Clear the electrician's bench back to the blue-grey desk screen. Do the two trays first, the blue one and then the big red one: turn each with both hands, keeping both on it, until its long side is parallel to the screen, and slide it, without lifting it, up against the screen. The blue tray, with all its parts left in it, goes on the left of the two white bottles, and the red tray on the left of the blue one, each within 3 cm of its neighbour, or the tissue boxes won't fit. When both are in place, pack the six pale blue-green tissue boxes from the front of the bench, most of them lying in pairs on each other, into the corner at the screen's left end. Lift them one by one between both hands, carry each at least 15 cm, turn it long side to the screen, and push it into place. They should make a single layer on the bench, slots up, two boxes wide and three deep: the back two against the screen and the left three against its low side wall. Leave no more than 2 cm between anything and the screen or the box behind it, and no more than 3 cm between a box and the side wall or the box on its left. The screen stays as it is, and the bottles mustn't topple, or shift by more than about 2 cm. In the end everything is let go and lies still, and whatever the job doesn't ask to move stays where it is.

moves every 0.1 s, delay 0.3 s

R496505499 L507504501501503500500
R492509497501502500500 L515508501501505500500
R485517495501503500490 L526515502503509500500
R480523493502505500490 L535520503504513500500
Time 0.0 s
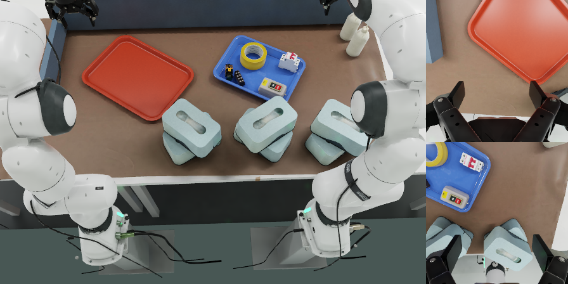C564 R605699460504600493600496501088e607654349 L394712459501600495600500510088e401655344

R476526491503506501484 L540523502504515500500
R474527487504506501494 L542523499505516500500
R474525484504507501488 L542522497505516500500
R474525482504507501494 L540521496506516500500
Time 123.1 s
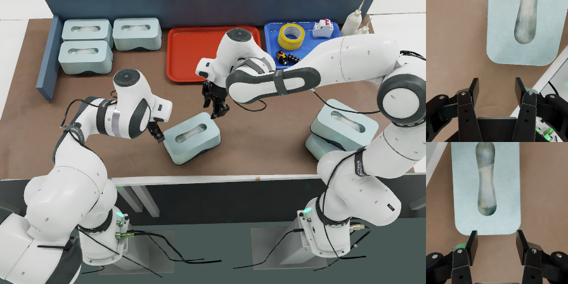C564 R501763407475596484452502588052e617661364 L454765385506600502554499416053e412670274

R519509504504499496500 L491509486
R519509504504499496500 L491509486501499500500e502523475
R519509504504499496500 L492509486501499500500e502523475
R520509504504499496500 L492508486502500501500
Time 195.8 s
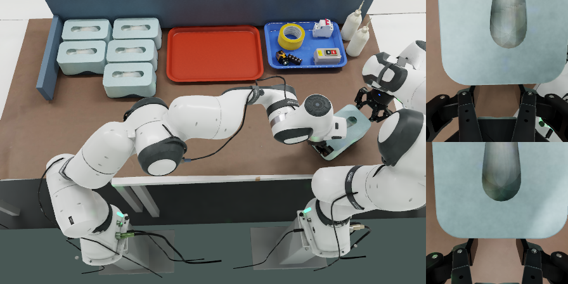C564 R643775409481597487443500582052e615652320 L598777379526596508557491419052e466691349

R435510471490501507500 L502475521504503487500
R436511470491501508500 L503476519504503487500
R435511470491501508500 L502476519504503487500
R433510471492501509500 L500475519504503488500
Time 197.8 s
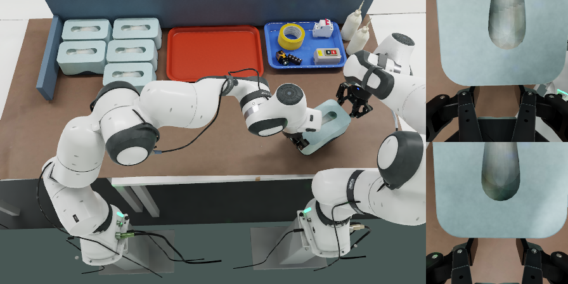C564 R624770410482597486447502585052e614653313 L577772382525597506553492416052e450674349

R445508473494500508500 L515475518504502487500
R437508474494500509500 L507474519504502487500
R422508474494501509500 L494474522504503487500
R426508474494501509500 L498472521504503487500
R435509473494501508500 L506471519505502487500
R430509472494501508500 L503470519505503487500
R422509472494502509500 L496470519505503486500
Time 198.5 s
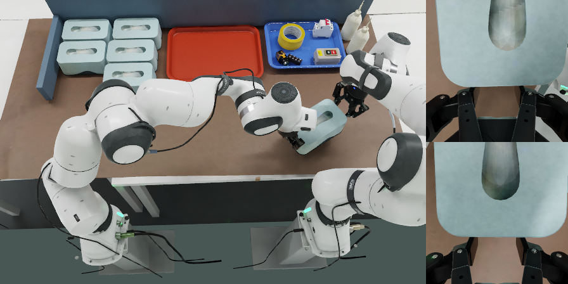C564 R620770411481597486448502586052e613653312 L572773383525597505552491415052e448672349

R427509472494501508500 L500471519505503486500
R435509472495501508500 L509470518506502486500
R431508472495501508500 L505469517506503486500
R424508472495502508500 L498470518506504486500
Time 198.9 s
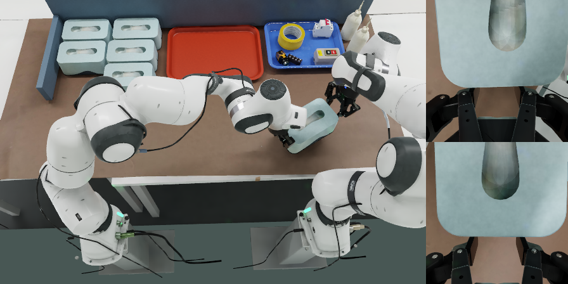C564 R612769411481597486450502587052e613653311 L564773385524597504550491414052e443669348

R428508473495501508500 L502470518506503486500
R423508474495501508500 L496470519506503486500
R433508473494500508500 L507469515506502486500
R428507473494501508500 L501469516506503487500
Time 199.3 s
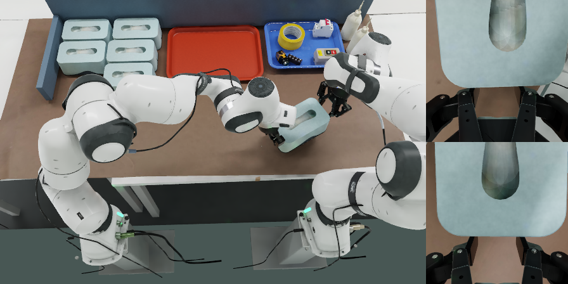C564 R604769412480597487452502588052e613654311 L555773386525597503548491413052e437665346

R422507474495502508500 L495470517507504487500
R429507474495501507500 L502471517507503487500
R424506475495502507500 L497471517507504487500
R421506475495502507500 L494471516507504487500
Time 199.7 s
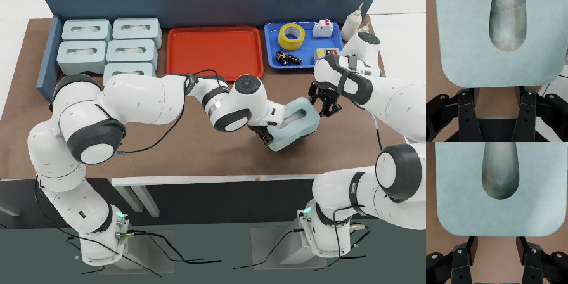C564 R597769412480597487453502588052e613654311 L548773387525597502547490412052e432662344

R429506475495501507500 L502471515507503487500
R425506477495501507500 L498471516508503487500
R422505477495501507500 L495471516509503488500
R430506477495501507500 L503471515509503488500
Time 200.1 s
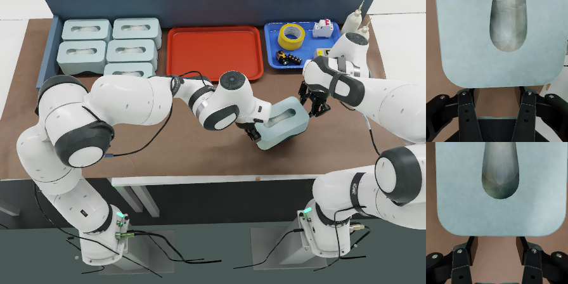C564 R586769412479597489457501590052e612653311 L536773389525597500543489411052e426658340

R425506479495501507500 L497472516509503489500
R421506480495501507500 L493472516509503489500
R428506480495501507500 L501472516509503489500
R424507481494501507500 L496473517509503489500
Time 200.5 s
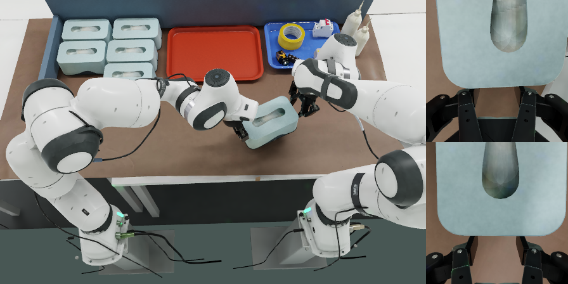C564 R578768412478597490458500591052e612653311 L528772390525597500541489410052e421656336

R420507482494501507500 L492473517509503490500
R427507483494501507500 L500473516509502490500
R422507485494501506500 L494473517509502491500
R418506485494501506500 L491473517509503491500
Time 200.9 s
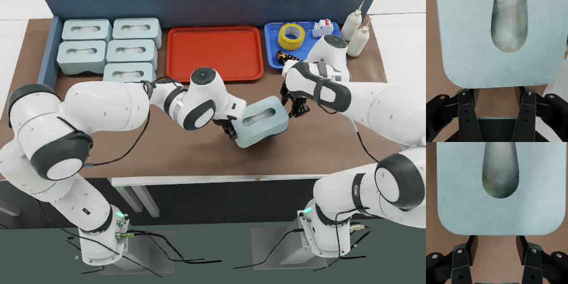C564 R569768411477597491461499592052e611653311 L519772391526597499538488408052e416655332

R426506485494500506500 L498473516508502491500
R420505486494500506500 L493473516508502492500
R430506485493499506500 L503473513508501492500
R424505485494500506500 L496474514508502493500
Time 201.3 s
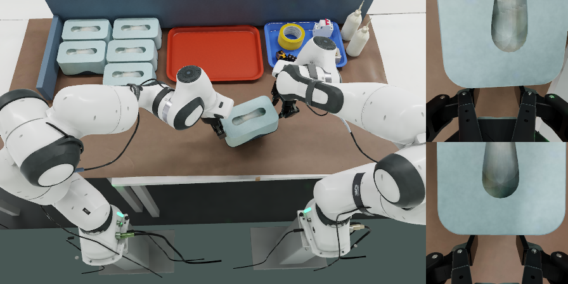C564 R561768411476597493464498593052e610653313 L510772393526596499536489407052e412653328

R418505485494501507500 L490475514508503493500
R424505485494500507500 L496475513508502493500
R419505485494500507500 L491475512508503493500
R429505485494499506500 L501475510508502493500
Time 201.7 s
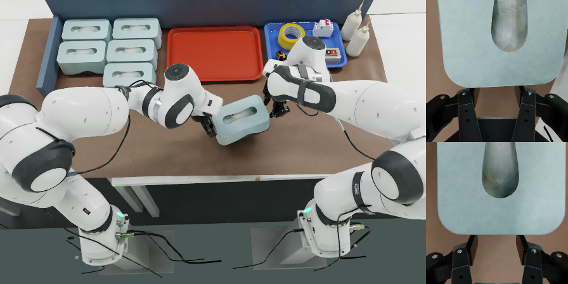C564 R553767412475597493466498594052e609653316 L501772394526596498534489406052e408653325

R423505485495500506500 L494476511507502494500
R430505485495500506500 L502476510507502494500
R423504485495500507500 L495477510507503494500
R431504485495500507500 L503477509507502494500
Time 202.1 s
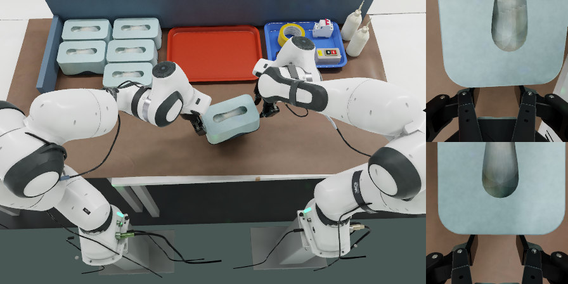C564 R544767412474596494468498595052e607652319 L492771396527596498531490406052e404653321

R423504486495500507500 L494478509507502494500
R430504485495499506500 L501478508507502494500
R421503486495500506500 L493478508507503495500
R429504485495500506500 L500478507507502495500
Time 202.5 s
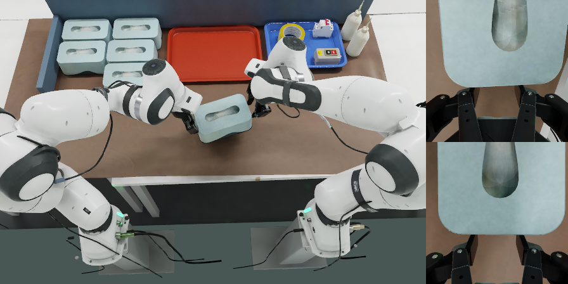C564 R538767412474596494470498595052e606652322 L486771397526596498529490405052e401653319

R421503486496500507500 L492479508507503495500
R429504486496500507500 L500479506507502495500
R421503486496500507500 L492480507507503496500
R428503486496500507500 L499480506507502496500
